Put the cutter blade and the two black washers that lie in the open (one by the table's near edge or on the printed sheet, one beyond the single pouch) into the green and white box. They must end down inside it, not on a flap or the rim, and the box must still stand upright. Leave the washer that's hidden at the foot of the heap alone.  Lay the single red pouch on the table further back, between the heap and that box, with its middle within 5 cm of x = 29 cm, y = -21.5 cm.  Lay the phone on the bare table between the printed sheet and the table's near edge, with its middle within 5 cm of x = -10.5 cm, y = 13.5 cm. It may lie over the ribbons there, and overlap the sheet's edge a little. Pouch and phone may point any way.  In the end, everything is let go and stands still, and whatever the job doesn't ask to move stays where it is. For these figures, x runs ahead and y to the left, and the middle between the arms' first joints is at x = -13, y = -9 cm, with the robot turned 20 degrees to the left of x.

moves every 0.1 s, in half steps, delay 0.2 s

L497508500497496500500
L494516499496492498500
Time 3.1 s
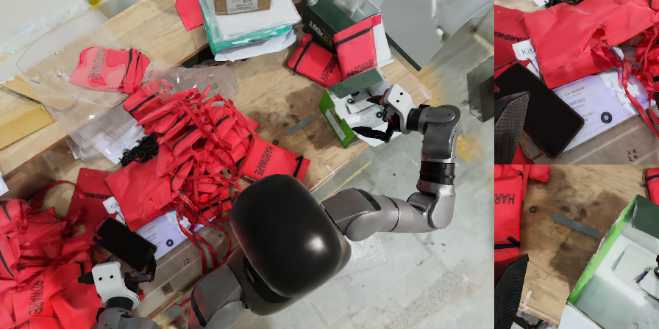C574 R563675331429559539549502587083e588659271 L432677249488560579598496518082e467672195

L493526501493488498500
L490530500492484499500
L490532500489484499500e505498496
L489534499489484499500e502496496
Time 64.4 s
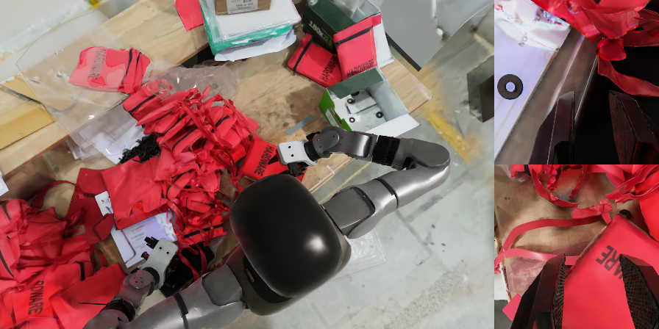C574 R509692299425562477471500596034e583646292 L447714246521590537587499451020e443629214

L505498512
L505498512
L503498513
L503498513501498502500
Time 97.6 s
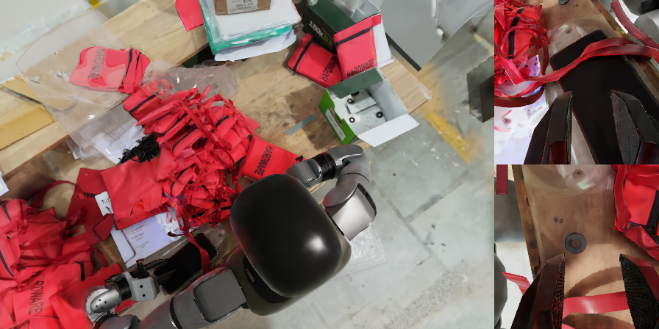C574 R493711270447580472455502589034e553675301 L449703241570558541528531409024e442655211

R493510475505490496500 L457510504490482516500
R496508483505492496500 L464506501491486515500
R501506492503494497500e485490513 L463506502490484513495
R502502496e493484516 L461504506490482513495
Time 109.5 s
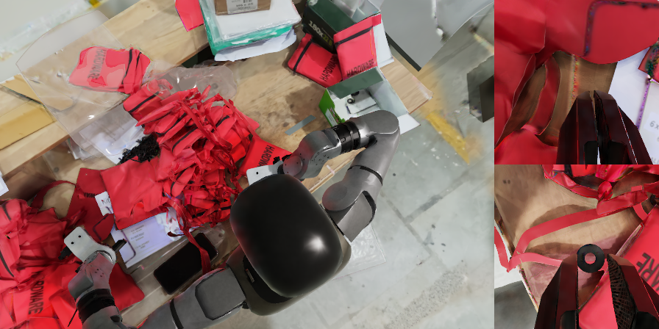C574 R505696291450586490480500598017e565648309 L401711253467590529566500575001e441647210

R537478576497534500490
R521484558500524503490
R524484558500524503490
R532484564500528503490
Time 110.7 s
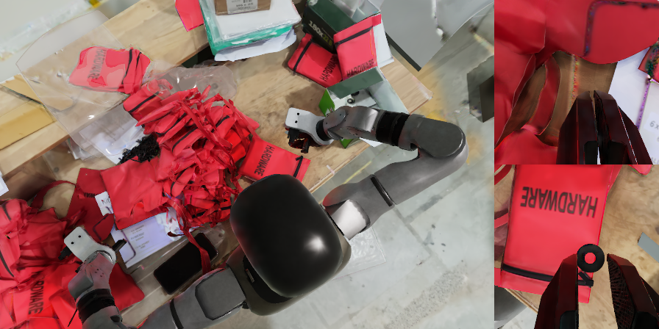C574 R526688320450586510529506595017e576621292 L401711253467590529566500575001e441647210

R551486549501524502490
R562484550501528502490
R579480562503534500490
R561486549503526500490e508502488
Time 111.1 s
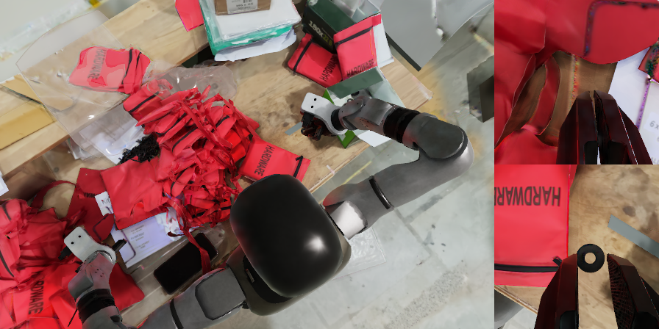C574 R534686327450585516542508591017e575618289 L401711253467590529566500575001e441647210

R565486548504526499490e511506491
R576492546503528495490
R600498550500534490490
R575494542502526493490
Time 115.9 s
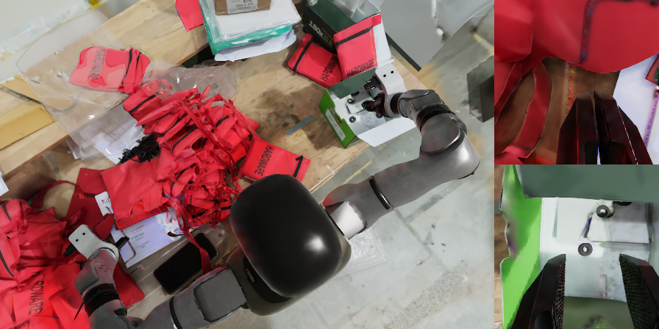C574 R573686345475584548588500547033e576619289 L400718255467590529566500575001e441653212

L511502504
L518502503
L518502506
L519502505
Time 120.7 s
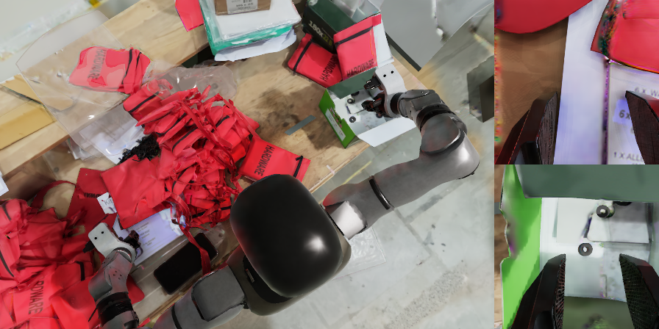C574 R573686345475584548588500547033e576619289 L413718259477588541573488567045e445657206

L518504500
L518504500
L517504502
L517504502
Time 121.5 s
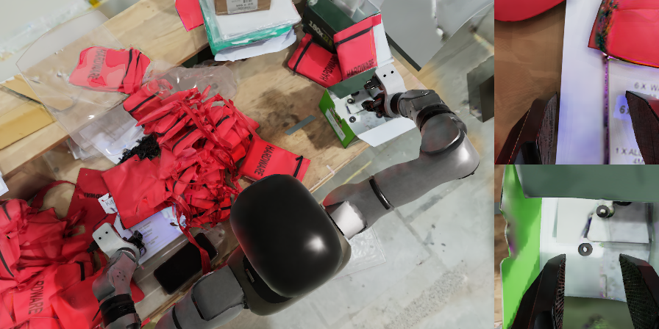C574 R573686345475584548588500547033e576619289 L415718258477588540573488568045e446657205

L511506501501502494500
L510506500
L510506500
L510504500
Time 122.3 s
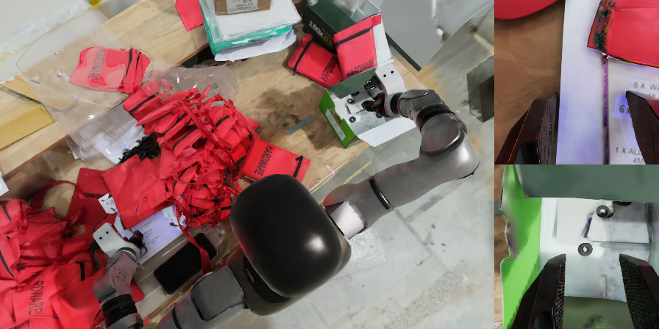C574 R573686345475584548588500547033e576619289 L416718259477588541573488568045e446658205

R492496509503496500500 L502498499
R483492517504490502500 L495492497
R484492515504490502500 L495492497
R483492517503488500500 L493486498500502500506
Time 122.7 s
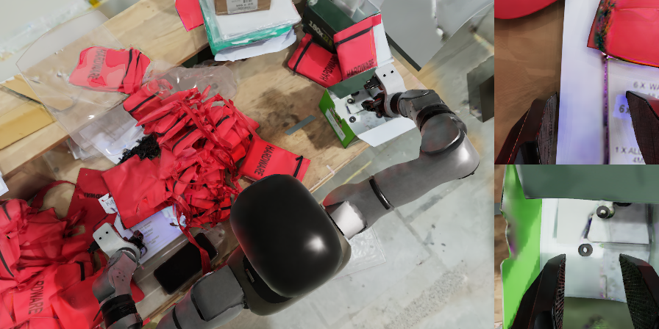C574 R572686346473583548588500548033e576619289 L416718258479589541573486567045e446658205

R478490521504488502500 L492480499499502506506
R472490526505484503500e512520505 L490474500499504508500
R472488526507484502500e512522505 L488466507502504509500
R478494521504484499500 L487466506502504509500
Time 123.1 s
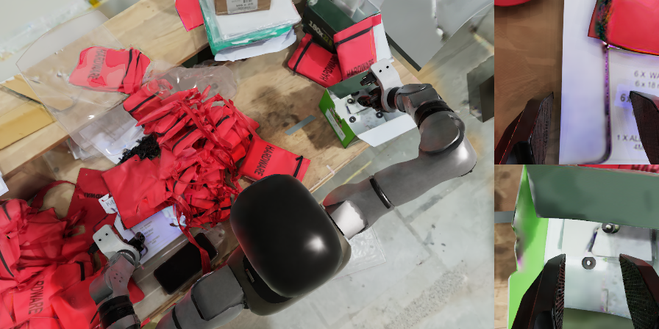C574 R568684350468582548584501555033e576621290 L417717257482590540574486566050e446656205

R495504507499492496500 L488474507502502509500e500498497
R486500511500488500500 L489472506502502509500e502500496
R476492517504484502500 L487470503502502509500
R469490523504482502500 L483464501500504513500
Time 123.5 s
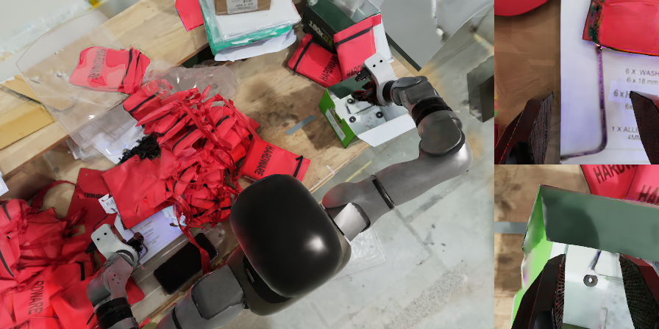C574 R565684352465581546580500561033e577624291 L418714257482590541576486564050e446654204

R468488524506482501500 L484462503502504512500
R468488524504480502500 L485460504502506512500
R476490517504486502500 L487468506502504509500
R476492517503484500500 L489466506503504510500
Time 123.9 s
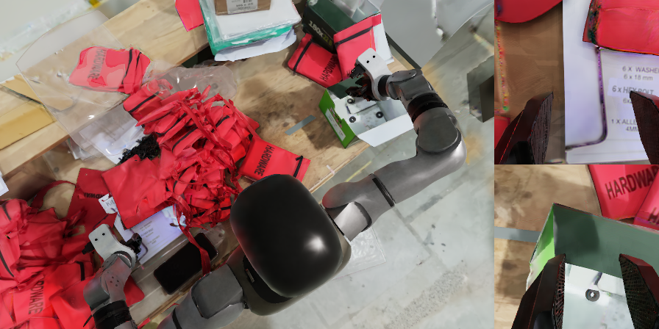C574 R560683355459580543573500569033e577626294 L417710256480590540578490562050e447653203

R470492517503482500500 L491464502503504510500e505496493
R464494519503478500500 L488458502502506512500e505496493
R467492519504478499500 L486456501502506512500
R474492516503482500500 L485466497500504510500
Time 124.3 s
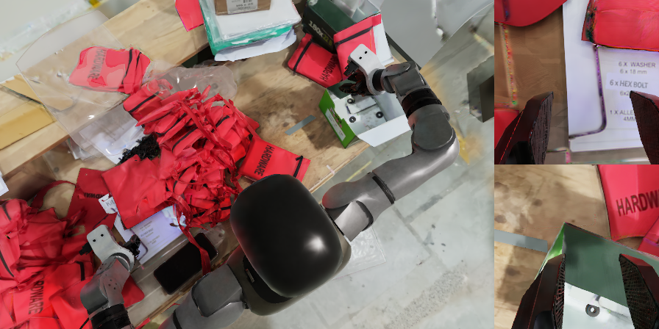C574 R556683357454580539565500576033e577630297 L417705256480589541580491559050e447651201

R475496513502482499500 L487466497502504512500
R470498511500480497500 L486462499500504513500
R463500512500476497500 L486460496500506513500
R468500511502476496500 L487462497502504512500
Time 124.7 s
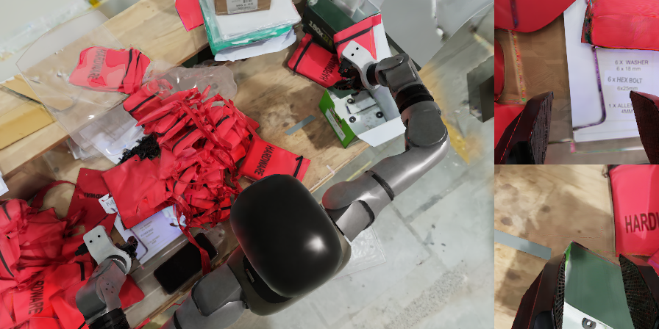C574 R551684359450580533556500583033e575634300 L417701254478589540582494557050e448650200

R469504507501476494500 L487466497502504512500
R467504504501474494500 L487470500503502510500
R464508504501472494500 L487472497502502509500
R471506503501478494500 L489476499502502509500
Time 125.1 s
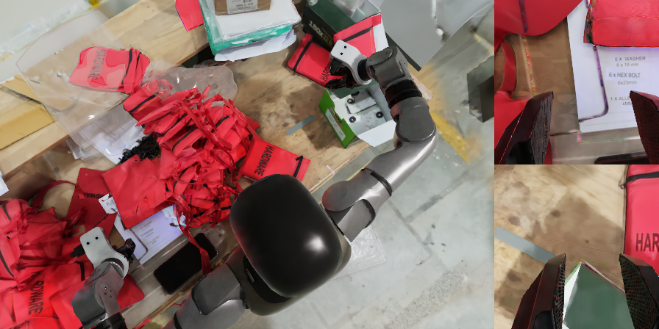C574 R546685360449582525544500590033e572637304 L417697252477589540584497554050e449649199

R473508502501476494500 L488482502502500509500
R470510498499474493500 L488488505504500507500
R466514497499470493500 L487492503502498506500
R475508497499478493500 L487492503502498506500
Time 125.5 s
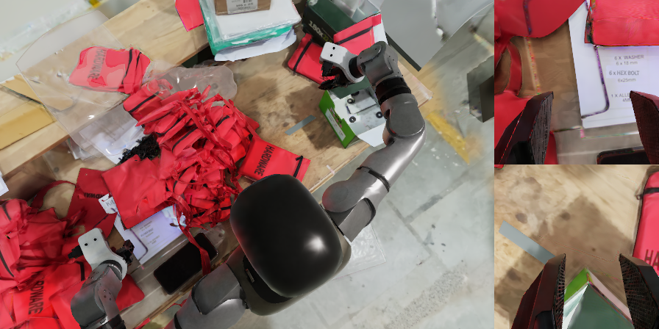C574 R542687360449584516531500595033e569640307 L417695252477588541585497553050e449649198

R476510496501478492500 L487492503502498506500
R474512493501476492500 L490492503
R468518490501472492500 L491494502
R474512493501476494500 L496496501
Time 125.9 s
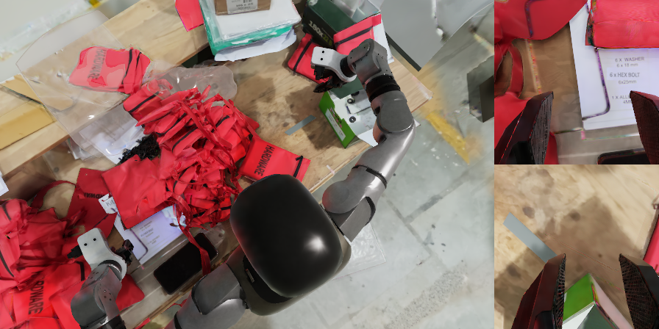C574 R539691358452587509518500598033e565642309 L417694252476588542585498553050e449649198

R475512492501476494500
R474514490502474493500
R471516487504472492500
R474512490503476495500
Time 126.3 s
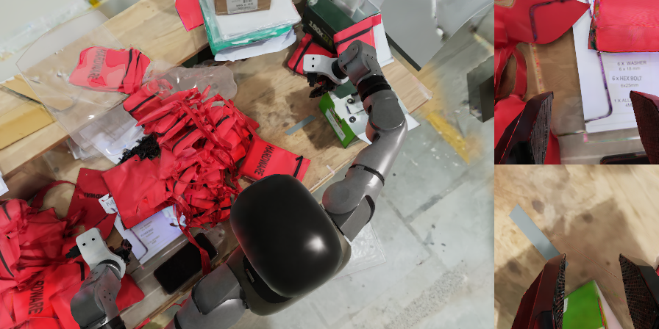C574 R536694356456590501505501600033e563644311 L416694252475587542584499554050e449649198

R474512487503476495500
R473516486503474495500
R473518483502470493500
R475518485503472495500
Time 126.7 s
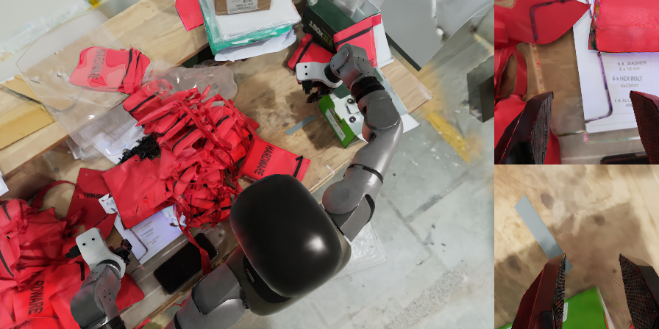C574 R535698354460592497493501600033e561645312 L416694252474587542584499554050e449649198

R479518484503474495500
R480518482503474495500
R479520481503472495500
R478520479502472496500
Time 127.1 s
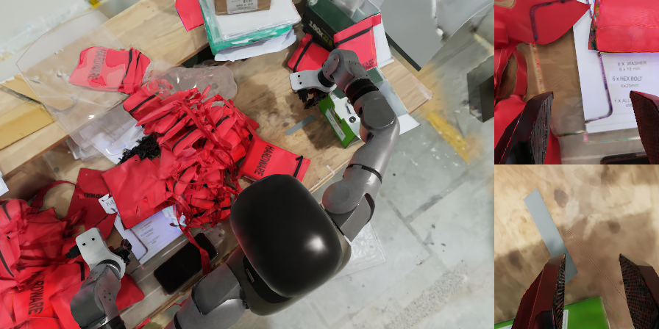C574 R533702351466594492479501598033e560646312 L416694252474587542584499554050e449649198

R481512487502480499500
R483510488503482500500
R485510489503482500500
R486512486503480500500
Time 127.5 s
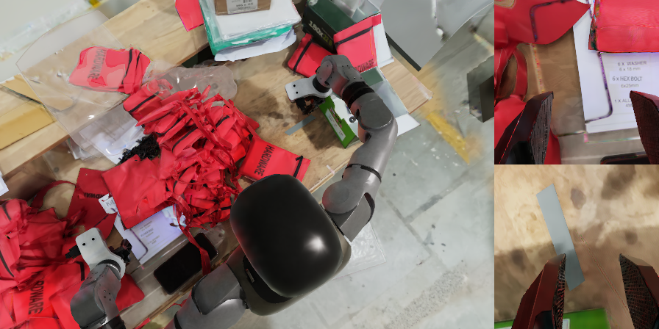C574 R532705348469594488469501595033e560647312 L416694252474587542584499554050e449649198

R487512487503482500500
R484510487503482500500
R484510487501482502500
R483506488501484502500
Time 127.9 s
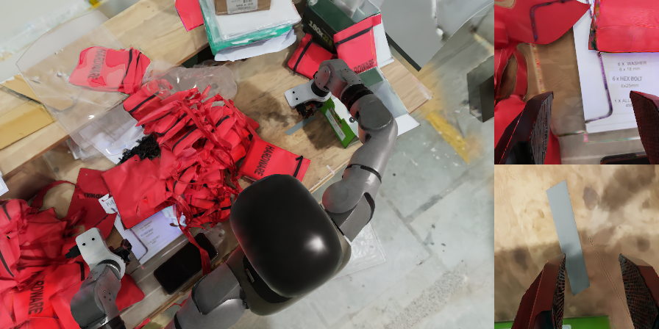C574 R532708346472595486461502592033e560648312 L416694252474587542584499554050e449649198

R484506490503486503500
R486504493503488503500
R489504493503488503500
R491502495501488502500
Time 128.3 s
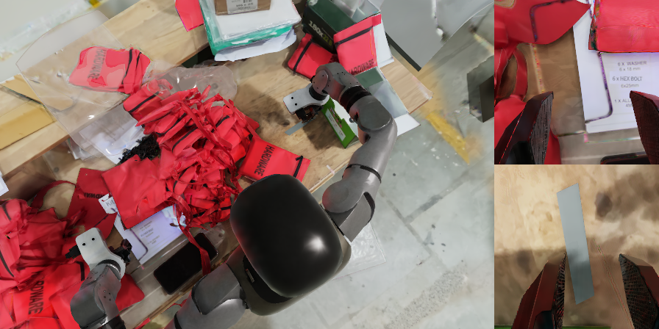C574 R532710344473595484455502589033e560649312 L416694252474587542584499554050e449649198

R488502495501488502500
R488502495501490502500
R489502496503492503500
R489502496501490504500
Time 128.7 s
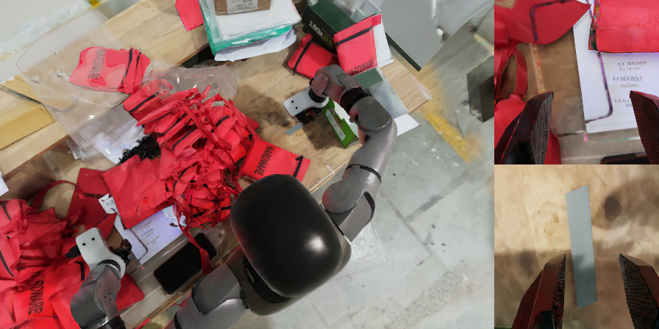C574 R532711342474595483450502587033e560649311 L416694252474587542584499554050e449649198

R488502495501490504500
R489502496503490503500
R491502495501490502500
R489502496501490502500
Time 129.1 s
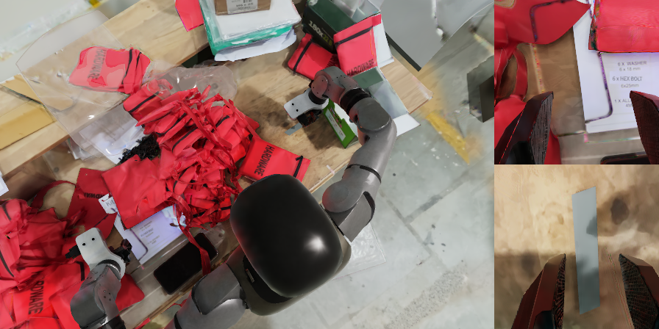C574 R532712341474595482448502585033e560650311 L416694252474587542584499554050e449649198

R488502495500490503500
R488502495500492503500
R490500498503494503500
R489498499
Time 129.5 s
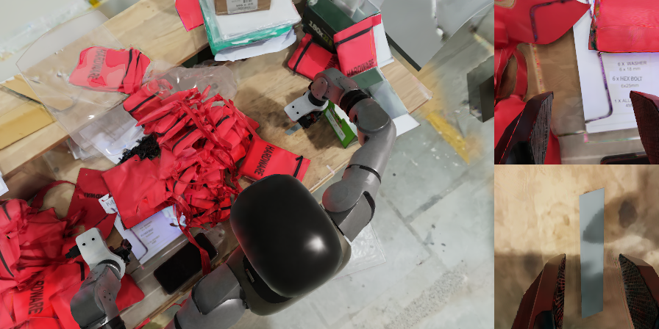C574 R532713340474595481444502583033e560650311 L416694252474587542584499554050e449649198

R487496500
R488494502
R490494503
R490494503
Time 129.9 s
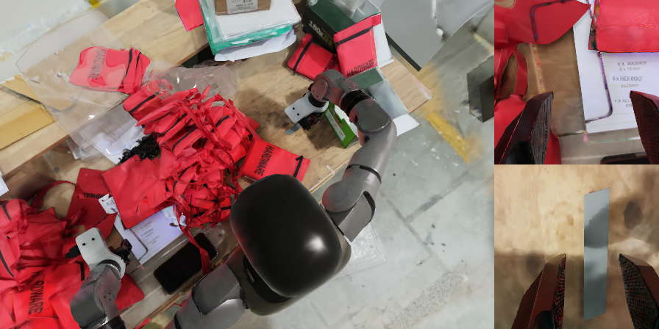C574 R533714340475595481443502582033e561651311 L416694252474587542584499554050e449649198

R491496502
R493498501
R496498501
R496498501
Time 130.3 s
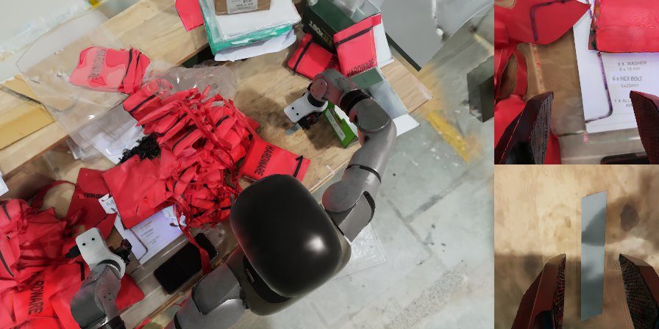C574 R532713340475595481443501582033e561650311 L416694252474587542584499554050e449649198

hold
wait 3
R500510500
R500518500
R500524500
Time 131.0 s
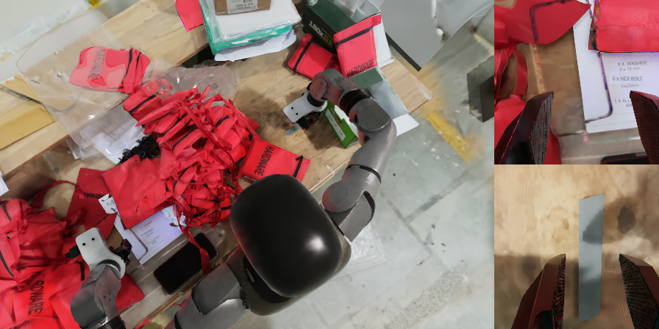C574 R531713340474595481442500582033e560651311 L416694252474587542584499554050e449649198

R508528501
R509526498
R509522498
R509516498
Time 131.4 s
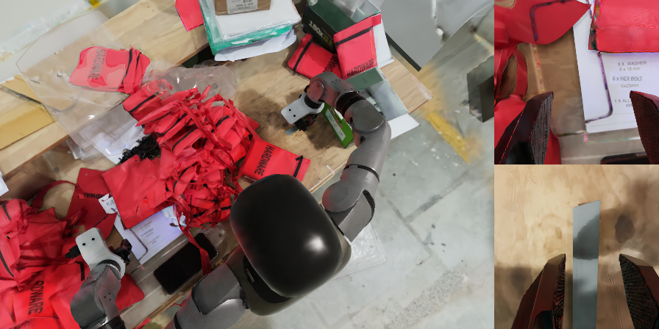C574 R530717340473595482442499582033e558653312 L416694252474587542584499554050e449649198

R509514498
R510510497497502497466
R510508497497502497466
R507508496499502498480
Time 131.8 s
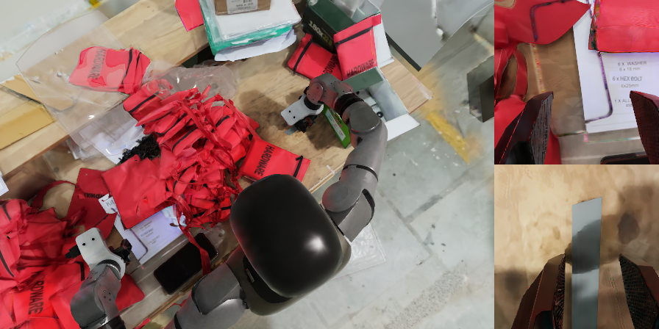C574 R530718341473595481442500581020e557654312 L416694252474587542584499554050e449649198

R507508496499502498484
R507508496499502498484
R507508496499502498484
R507496496
R507484496
R506456495
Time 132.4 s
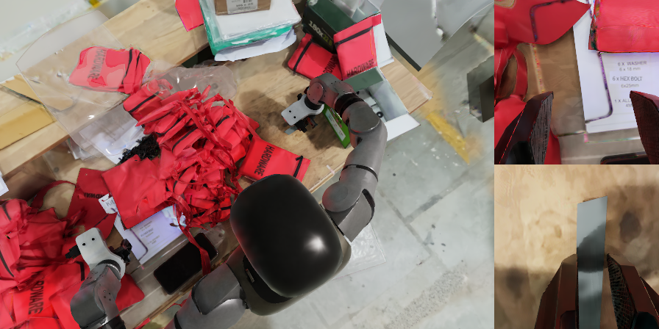C574 R531718341473595482442499582017e558653312 L416694252474587542584499554050e449649198

R500434497
R497448497
R495478494
R496494495
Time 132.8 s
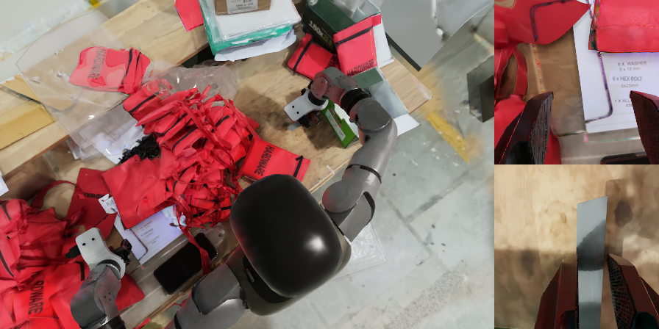C574 R532710341475595483443500582017e561649311 L416694252474587542584499554050e449649198

R497496500
R498496501
R498496501
R497496500
hold
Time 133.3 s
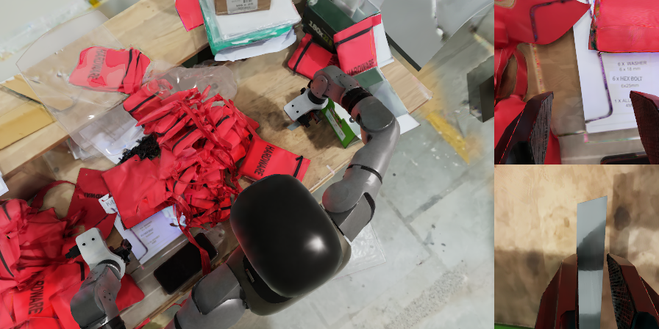C574 R532710340474595481443501582017e561648311 L416694252474587542584499554050e449649198

hold
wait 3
R498494501499504498490
R496488501499510498490
R493474501497522497490
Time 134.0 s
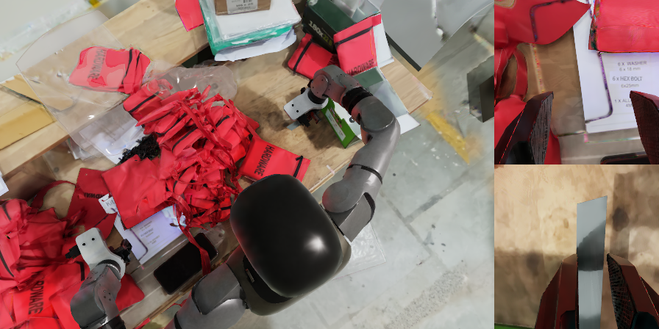C574 R531709341474595482443500582017e562647311 L416694252474587542584499554050e449649198

R492464499497530497490
R492454499496536495490
R496452498496540495490
R504450499496544495490
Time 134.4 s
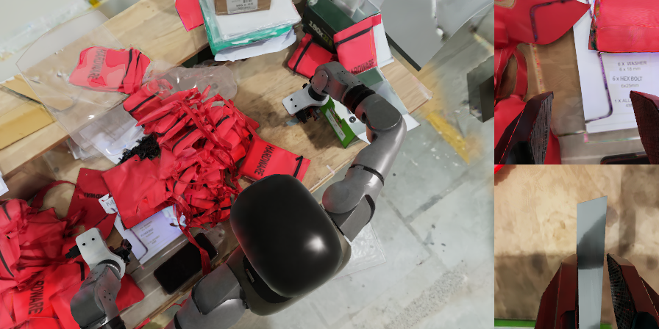C574 R530703341473595485457502590017e564643310 L416694252474587542584499554050e449649198

R513448497496546493490
R527448498498546491490
R540448498498546488490
R556454498500542484490
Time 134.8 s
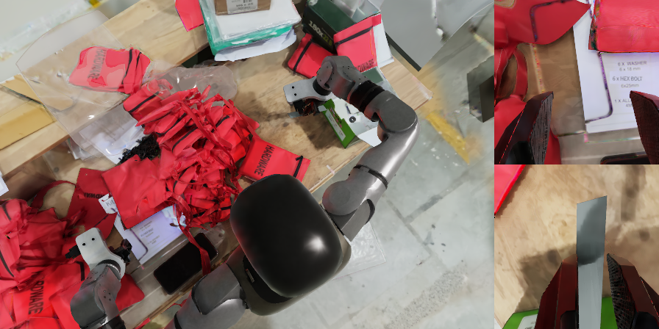C574 R532693341473596492482504598017e567637307 L416694252474587542584499554050e449649198

R566460498502538483490
R557474497501528486490
R562482501500524484490
R571486501500522482490
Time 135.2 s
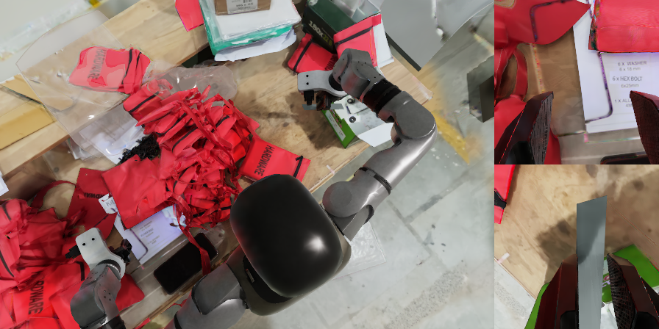C574 R543685341480598499507503600017e571632303 L416694252474587542584499554050e449649198

R586484504502524477490
R563490505502518483490
R562500503500516482490
R573506504498520478490
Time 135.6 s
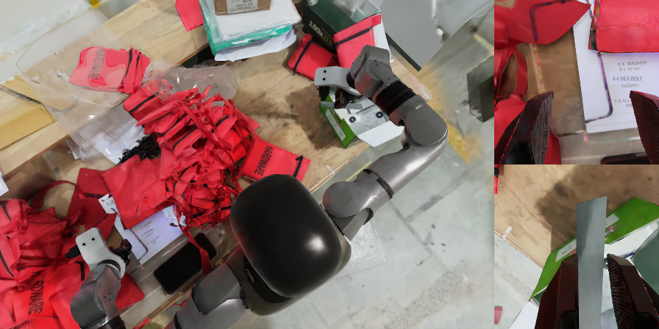C574 R553682341488599500519502598017e574630300 L416694252474587542584499554050e449649198

R585508503498522476490
R585522503494528471490
R581536504492532468490
R563552511490538472490
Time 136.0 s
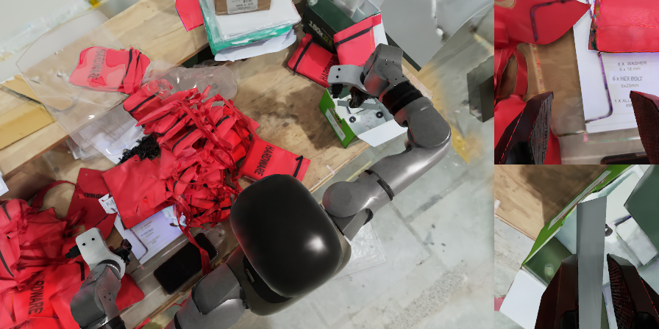C574 R564683341498600500530501596017e574630300 L416694252474587542584499554050e449649198

R544558516488542476490
R523552522494546487490
R516542526499550493490
R515536524507550502490
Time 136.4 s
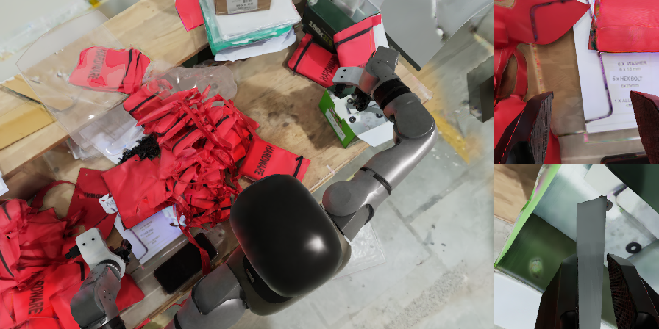C574 R569692344508599492549503587017e570635305 L416694252474587542584499554050e449649198

R511538522512548508490
R517540517516546510490
R514544514520544512490
R518546509520540512490
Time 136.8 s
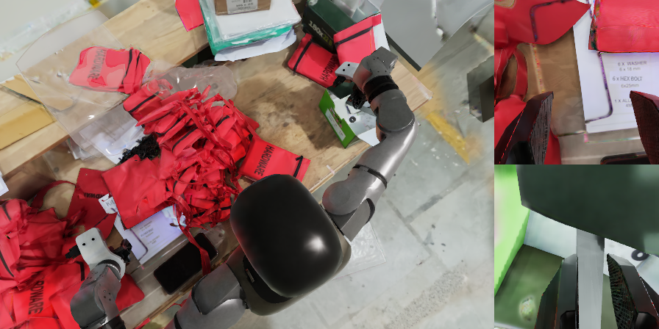C574 R570699348502600497571501570017e567641309 L416694252474587542584499554050e449649198

R516546507521536513490
R518534506518528509490
R515522506514520507490e515518487
R508510506508510504518e509514492
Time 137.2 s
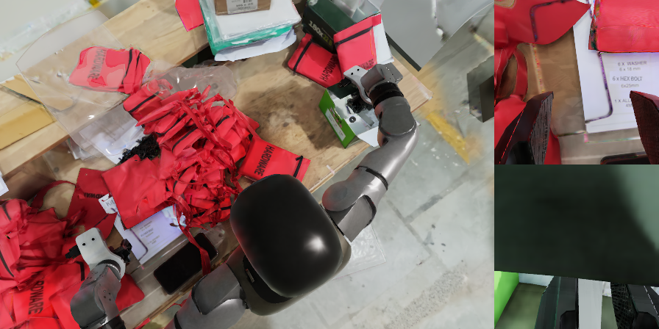C574 R573707349495600508585500553017e569644307 L416694252474587542584499554050e449649198

R508504504504504499518
R510500502502500496514
R515504496498500494500
R515506493496500493500
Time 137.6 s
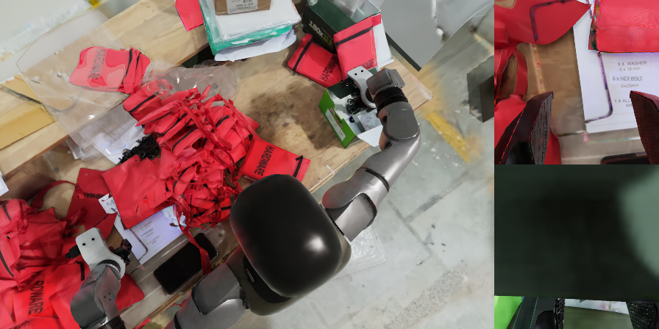C574 R572708350491599513587502549033e570645306 L416694252474587542584499554050e449649198

R515506493496500493500
R512504495
R507486496502500499500
R505468496504500502500
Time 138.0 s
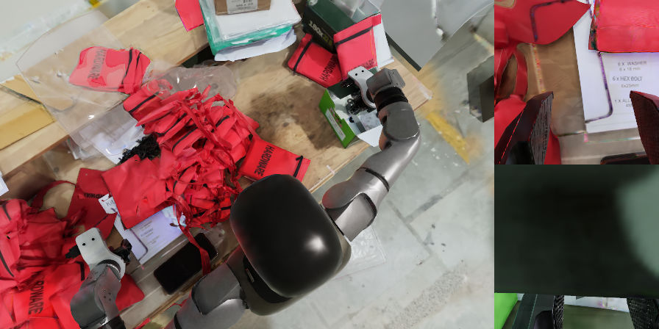C574 R573708350493599512587500550033e571645305 L416694252474587542584499554050e449649198

R496450495512498508500
R489448496519498513500
R483446496522496518500
R471442503526494522500
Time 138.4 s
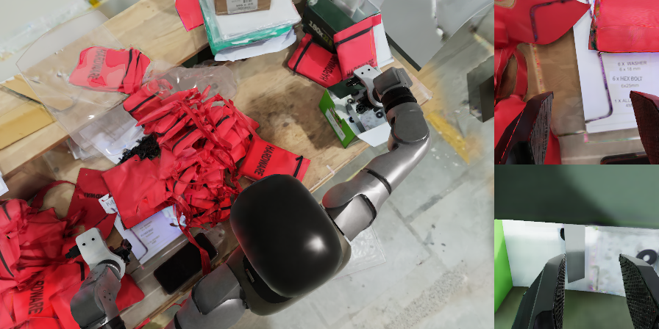C574 R577702348494599516587497549033e574639302 L416694252474587542584499554050e449649198

R468442503530492524500
R468444503534492526500
R469446500536492528500
R475450497534494529500
